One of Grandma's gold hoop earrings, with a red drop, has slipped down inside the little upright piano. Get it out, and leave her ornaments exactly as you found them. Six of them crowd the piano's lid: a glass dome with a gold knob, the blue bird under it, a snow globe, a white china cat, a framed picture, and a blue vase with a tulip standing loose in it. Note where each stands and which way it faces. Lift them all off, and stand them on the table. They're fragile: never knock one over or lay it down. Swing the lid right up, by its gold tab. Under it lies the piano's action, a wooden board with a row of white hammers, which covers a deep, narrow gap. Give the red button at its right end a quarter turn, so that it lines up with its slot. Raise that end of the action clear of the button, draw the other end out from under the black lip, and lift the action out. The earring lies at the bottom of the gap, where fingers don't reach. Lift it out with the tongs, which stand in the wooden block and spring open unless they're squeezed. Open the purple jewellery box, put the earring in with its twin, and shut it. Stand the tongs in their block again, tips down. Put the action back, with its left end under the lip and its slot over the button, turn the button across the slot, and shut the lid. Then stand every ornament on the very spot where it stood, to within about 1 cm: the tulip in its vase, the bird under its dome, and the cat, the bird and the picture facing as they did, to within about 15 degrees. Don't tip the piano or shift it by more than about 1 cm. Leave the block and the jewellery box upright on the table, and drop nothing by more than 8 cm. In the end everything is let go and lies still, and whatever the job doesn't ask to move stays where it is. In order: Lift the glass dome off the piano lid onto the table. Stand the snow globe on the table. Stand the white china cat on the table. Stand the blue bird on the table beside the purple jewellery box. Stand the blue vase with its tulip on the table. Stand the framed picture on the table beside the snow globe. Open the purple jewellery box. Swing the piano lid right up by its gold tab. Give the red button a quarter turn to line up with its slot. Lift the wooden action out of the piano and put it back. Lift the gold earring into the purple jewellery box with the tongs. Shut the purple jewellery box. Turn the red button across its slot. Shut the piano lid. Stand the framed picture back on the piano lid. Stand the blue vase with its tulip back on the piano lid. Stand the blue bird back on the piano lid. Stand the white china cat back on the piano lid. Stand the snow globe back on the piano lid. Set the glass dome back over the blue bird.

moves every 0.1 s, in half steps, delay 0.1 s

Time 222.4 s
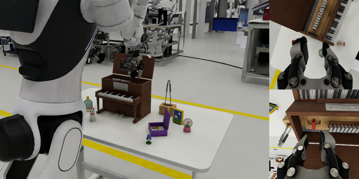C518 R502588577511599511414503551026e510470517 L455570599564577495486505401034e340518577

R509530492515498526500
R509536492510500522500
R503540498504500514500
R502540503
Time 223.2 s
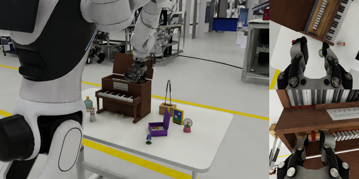C518 R502599578492598521415483549026e520478515 L455570599564577495486505401034e340518577

R500502500500500500480
R500502500500500500480
R500502500500500500488
hold
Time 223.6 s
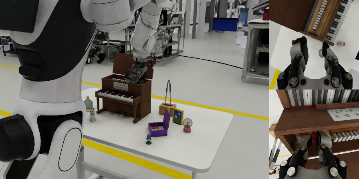C518 R503599578493598521415483549010e520479515 L455570599564577495486505401034e340518577

hold
hold
R498500501499518503491
R498500501498534508491
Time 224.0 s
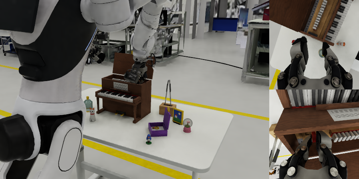C518 R503599578493598521416483551010e520479514 L455570599564577495486505401034e340518577

R497500499495560515491
R497502499493582519491
R497502499492592522491
R496502500492596522491e545544473
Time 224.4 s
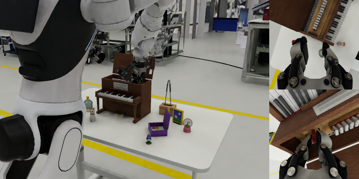C518 R503599578493598520452479585010e525483512 L455570599564577495486505401034e340518577

R496502500492596522490e539542475
R496500500494598523491
R497500502496580519491
R497500502495562515491
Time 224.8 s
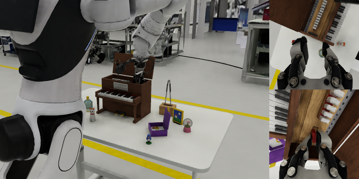C518 R503599578493598520516482597010e531489508 L455570599564577495486505401034e340518577

R497500502498542511491
R497500502500528507491
R497500502500514504517
R497500502501504502517e507510496
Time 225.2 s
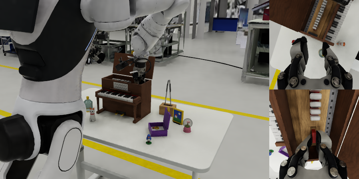C518 R503599578493598520549486586011e533491507 L455570599564577495486505401034e340518577

R497500502501500502514e505510497
hold
hold
hold
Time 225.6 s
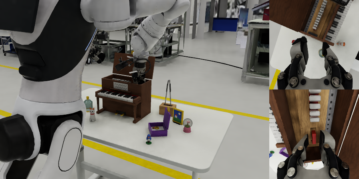C518 R502600578492598520550486586026e534492506 L455570599564577495486505401034e340518577

hold
R502486496
R503472493
R515446486498500497500
R526428478497500495500
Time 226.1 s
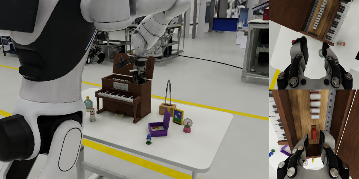C518 R503596577492598519550487586026e535489504 L455570599564577495486505401034e340518577

R550418470496500491500
R568418458493500485500
R579420453491502482500
R579420453491502482500e521458441
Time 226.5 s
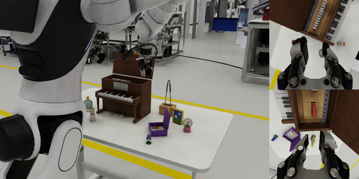C518 R514581570500599514549488586026e538479496 L455570599564577495486505401034e340518577

R578420454492500484500e520466439
R572420456493500485500
R556440469497500488500
R538460478496500491500
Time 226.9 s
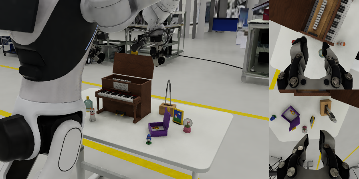C518 R528566560511599508547487587026e541472486 L455570599564577495486505401034e340518577

R517482486
R505494497
hold
hold
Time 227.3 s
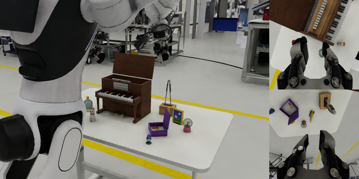C518 R532562558514599507547487587026e541469483 L455570599564577495486505401034e341518578

R502500499 L518510495502506503500
L535520492504512507500
L557524482503518508500
L565528482504522509500
L571530480504524509500
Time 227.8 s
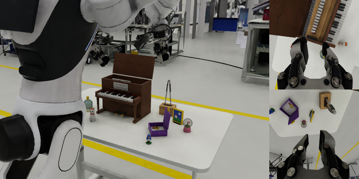C518 R532562558514599506547487587026e541469483 L462575597558581491476506403034e349522581

L545518488502514506500
L543520486502514506500
L551532486504520509500
L564536478504522509500
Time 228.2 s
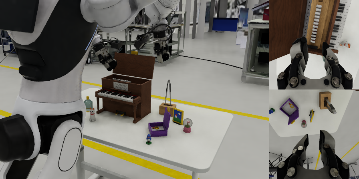C518 R532562558514599506547487587026e541469483 L471581594551585486464506407034e362526584

L542520487503514505500
L536528486502512503500
L539544487503514508500
L539544479502514506500
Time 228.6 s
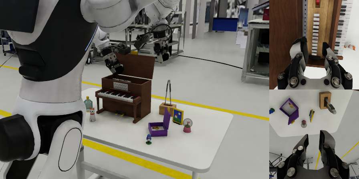C518 R532562558514599506547487587026e541469483 L480588592545587482453506412034e374529584

R500500500503504501506 L532534484501508502500
R500500500504506502506 L524536489
R499502498505512504500 L518528488
R500502500508516505500 L511520488
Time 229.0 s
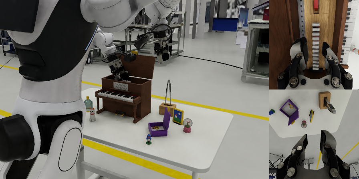C518 R532562558514599508550486586031e542469483 L485596589542589481449506414034e382531583

R500504500508518505500 L507506493
R499504503509522506500 L504502495e504486507
R499504503509522506500 L505500497500500500466e504484509
R500504500509522506500 L502500503500500500466
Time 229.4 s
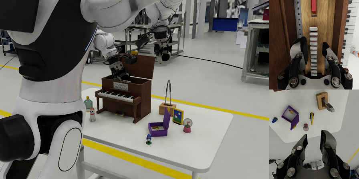C518 R533562559512599512562483577031e543470480 L486598588542588480449506414027e383531583

R500506500509522506500 L501498502500500500479
R498506501509522506500 L503498501500500500484
R498508501509522506500 L503498501500500500484
R498510501509520506500 L502498499500500500484
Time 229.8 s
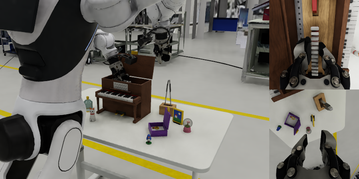C518 R533563559510598516574481565031e544471478 L486598588542589480449505414017e383530584

R501510502509520506500 L500492500496500493490
R501512502509522506500 L498484501491500487490e476490506
R500512504510522505500e513522487 L493478504489500479490e462490508
R500512504509522506500e513524487 L492476505488500477490
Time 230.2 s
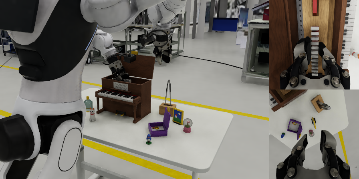C518 R534565560510597521584480551031e546473476 L486596588548584477449505414017e381530584

R499514503509522506500 L498486501491500487490
R500514504509522506500 L508496495
R499514506510520508500 L517498489
R502514506510522505500 L520498487
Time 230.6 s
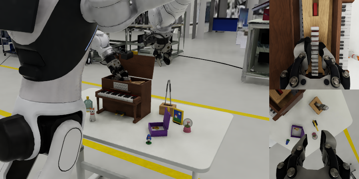C518 R534567561510596526591481536031e548477474 L487594588555579473449505414017e377529584

R503516505509522506500 L512494492e509486506
R502518506509520506500 L505488497e504482509
R504518507509522506500 L501470502
R502518506509522506500 L501454502
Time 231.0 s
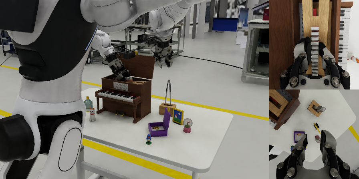C518 R536570563511595531596483520031e549480473 L488592587554579472449505414017e379527585

R503518508509522506500 L503436501
R503520508509520506500 L502424503
R502512503505512504500 L502448503
R503514505505514504500 L478460510502494499490
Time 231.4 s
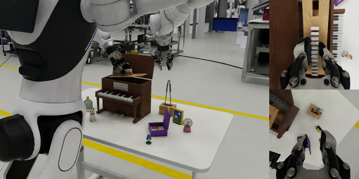C518 R536573564512593535599486505031e550483473 L488581586554579472449505414017e376523587

R507516510509520503500 L451462513500488500490
R505514504507514503500 L465470513502492499490
R501512502505510504500 L460478512502492499490
R502512506505512504500 L444478510499490498490
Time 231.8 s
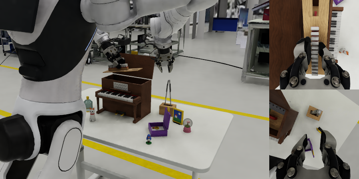C518 R537576566513592538599488495031e550486473 L481575588556579476454505411017e369520588

R503516505505514504500 L429478520500488500490
R503510505504508502500 L457488511500492500490
R502510503504510502500 L456488509500492500490
R506512506507514503500 L443488511499490498490
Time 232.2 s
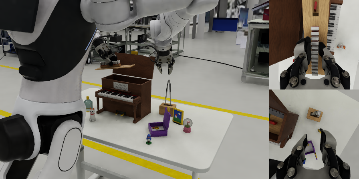C518 R538578567514591539599490487031e551488473 L471572591557579480460505408017e357517586

R506516506505514504500 L429486520502488499490
R505510504502510503500 L456492509500492500490
R506510506504510502500e503522498 L458492508499492498490
R505514508507512503500e503526498 L443490511499490498490
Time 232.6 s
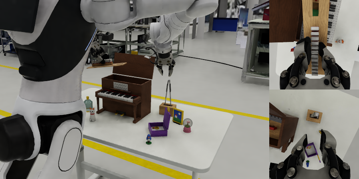C518 R539580568515590541597493479031e551491473 L460570594559579484467506406017e347513583

R506518506507514503500 L427490519500486500490
R504512502504510502500 L456494509500492500490
R504512502504510502500 L456496509500492500490
R507514507504514502500 L444494510499490498490
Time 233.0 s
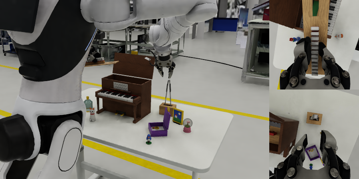C518 R540583569517589543596496471031e551494473 L449569596560579488473505404017e337509578

R507520507505514504500 L427496519500488500490
R502512506504508502500 L456498509500492500490
R502512503503508501500 L456498509500492500490
R505514508503508501500 L447496510501492497490
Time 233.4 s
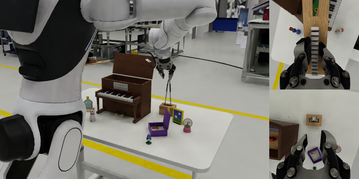C518 R541586570519588544593498464031e551497474 L438568599560579492480505402017e329504572

R503516508502506503500 L439500516500490500490
R502512506503506501500 L452500510500492500490
R500508504 L463500505500494500490
R499508503 L467502505500494500490
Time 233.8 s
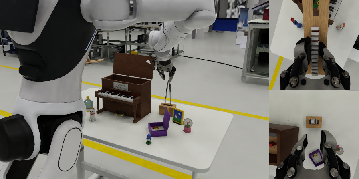C518 R542588571520587545592500460031e551500475 L428568601561579496486506401017e323499566

R502504503 L473502503
R501502502 L478500502500496500490
R499502503 L484500501
R499504503501502502500 L485500503
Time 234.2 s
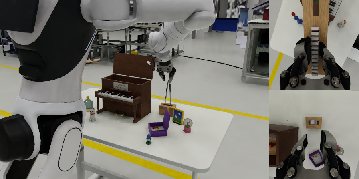C518 R542589572520587545591500459031e551500475 L423568602561579498489506401017e320496563

L487500501500498500490
L485500503
R501502502 L487500501
Re499492506 L493500500
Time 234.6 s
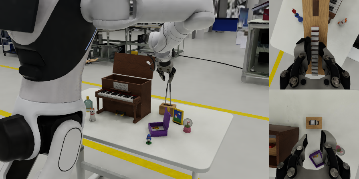C518 R542589572520587545591500459031e551500475 L420568603561579499490506401017e319495562

Re499490506
hold
hold
hold
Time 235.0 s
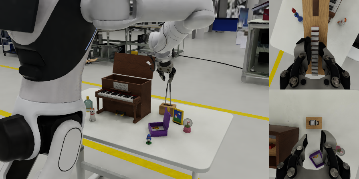C518 R542589572520587545591501459031e551500476 L419568603561579499490506401017e319494561

R503514508
R505528516
R508550523
R511562531
R508544519
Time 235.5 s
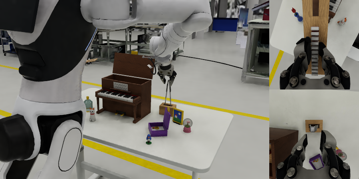C518 R544596576520587546591501459031e549503480 L419568603561579498490506401017e319494561

R503532512
R505530516
R504526514
R503518508
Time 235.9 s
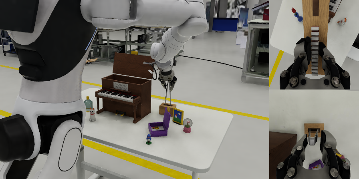C518 R545603579520587545591500459031e547507485 L419568603561579498490506401017e319494561

R500510504
R499506503
R499502503500502500495
R498500501500502500495
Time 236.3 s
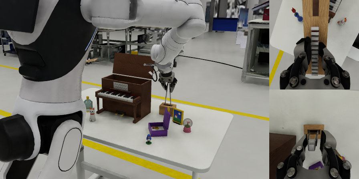C518 R545604580520587545591500458030e547508486 L419568603561579498490506401017e319494561

R500500500500500500495
R500502500500500500495
R500502500500500500495
R500502500500500500495
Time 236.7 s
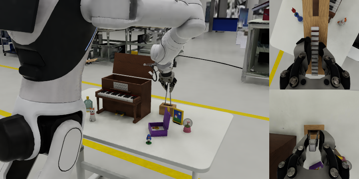C518 R545604581520587545591500458024e546508486 L419568603561579498490506401017e319494561

R499502498500500500495
R499500498500500500495
hold
R499500498500500500509
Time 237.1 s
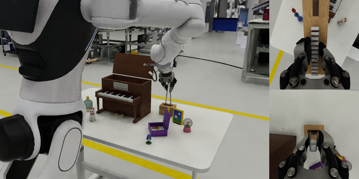C518 R545604581521587545591500458021e546508486 L419568603561579499490506401017e319494561

R500488500
R500476500
R503452501
R503436501
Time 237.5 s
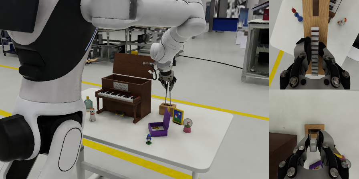C518 R545602580520587545591500458021e547506486 L419568603561579499490506401017e319494561

R502420499
R498410494
R490396485
R482388476
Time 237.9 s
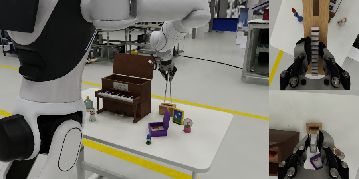C518 R544587578520587544591500458021e549498481 L419568603561579499490506401017e319494561

R469384477503498501500
R460386478
R443392489504496500500e500464478
R431398497503496498500e496466493
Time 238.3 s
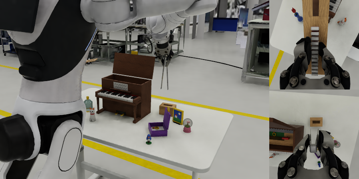C518 R537566572520588544591500458021e550488474 L419568603561579499490506401017e319494561

R428424506
R430444514504494500500
R433458515
R457470511
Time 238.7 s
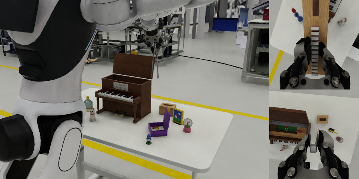C518 R524553573519587545592500460021e549483477 L419568603561579499490506401017e319494561

R451480517e477458534
R440484522e461430547
R436480527500496496500
R461484518501496494500
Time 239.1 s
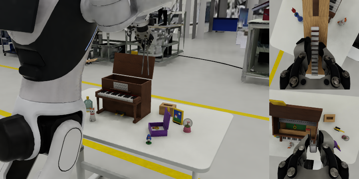C518 R512549576517587545592502461021e544475484 L419568603561579499490506401017e319494561

R459494522e465464537
R445502529e453464549
R435502535
R456500524
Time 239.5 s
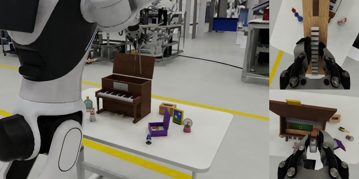C518 R502549580518587546592501461021e536468492 L419568603561579499490506401017e319494561

R457508525501496497500
R447514532e457494547
R438518533e450496551
R457514525
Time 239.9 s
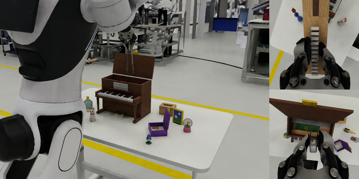C518 R492551586518587546593501462021e528467501 L419568603561579499490506401017e319494561

R466516522500496500500
R470518520
R471516518e460486523
R475514514e457476518
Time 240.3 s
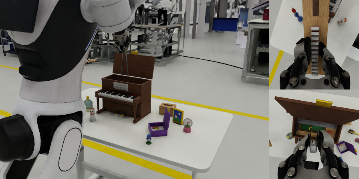C518 R486554590518587546593500464021e523468507 L419568603561579499490506401017e319494561

R488506515
R489506512
R489506509e469482508
R490508507e464476507
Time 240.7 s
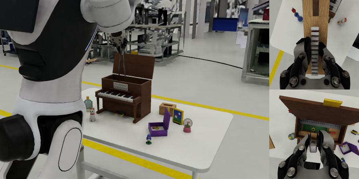C518 R482557592517587546593501464021e517466510 L419568603561579499490506401017e319494561

R497506509
R495508508
R496506505e472482504
Re474480500
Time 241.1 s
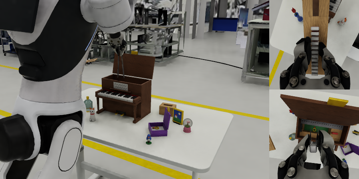C518 R480559593517587546593501464021e512463512 L419568603561579499490506401017e319494561

R506494506
R502496503
R499496503
hold
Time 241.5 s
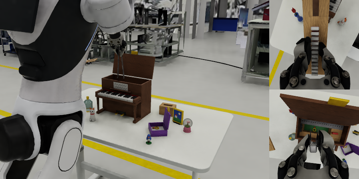C518 R480559593518587546593500464021e509461512 L419568603561579499490506401017e319494561

hold
R500508500
R500518500498498501500
R501538497495498503500e479502511
R501550497e475508516
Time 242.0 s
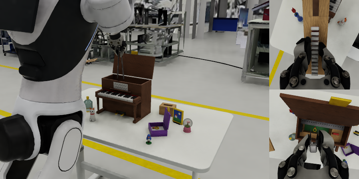C518 R480562593516587546593502465021e509462513 L419568603561579499490506401017e319494561

R505552497
R502556496497500499500
R498558494
R497554492
